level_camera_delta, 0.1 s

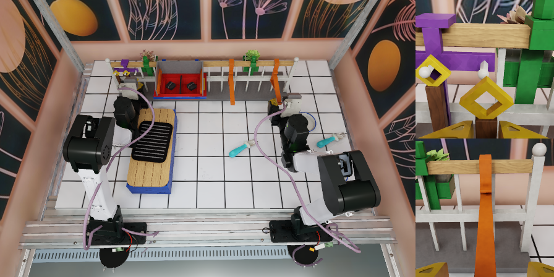R 260 779 578, 0 10 99, 100 0 0, 48. L -275 808 677, 0 4 100, 100 -2 0, 11. Camera 945, 0 88 48, 100 0 0

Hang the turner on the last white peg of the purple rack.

R500500500500500500501 L501496500502501500489
